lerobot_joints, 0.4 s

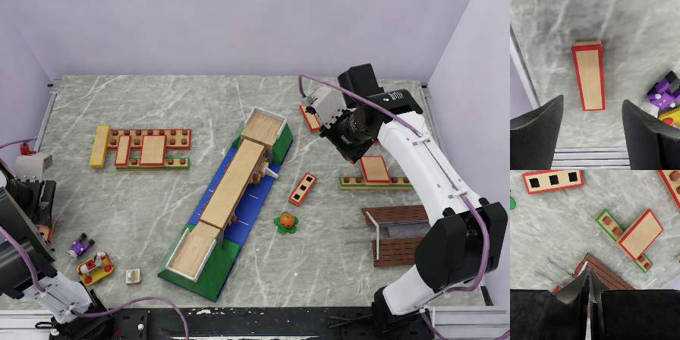R joints 16 89 85 -65 -2 -32, 325 -224 202, 36 14 -92, 72 -67 18, 0. L joints 36 91 59 -51 9 41, 229 476 68, 23 -3 -97, -8 -100 1, 56. Camera -189 9 974, 52 -4 -85, -2 -100 3
{"right_j1.pos": 15.8, "right_j2.pos": 89.4, "right_j3.pos": 85.4, "right_j4.pos": -64.6, "right_j5.pos": -2.0, "right_j6.pos": -32.4, "right_grip.pos": 0, "left_j1.pos": 36.2, "left_j2.pos": 91.1, "left_j3.pos": 59.2, "left_j4.pos": -50.7, "left_j5.pos": 8.9, "left_j6.pos": 41.1, "left_grip.pos": 65}

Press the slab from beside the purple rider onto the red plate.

{"right_j1.pos": 15.8, "right_j2.pos": 89.4, "right_j3.pos": 85.4, "right_j4.pos": -64.6, "right_j5.pos": -2.0, "right_j6.pos": -32.4, "right_grip.pos": 0, "left_j1.pos": 39.2, "left_j2.pos": 88.3, "left_j3.pos": 54.5, "left_j4.pos": -47.3, "left_j5.pos": 10.2, "left_j6.pos": 40.3, "left_grip.pos": 66}
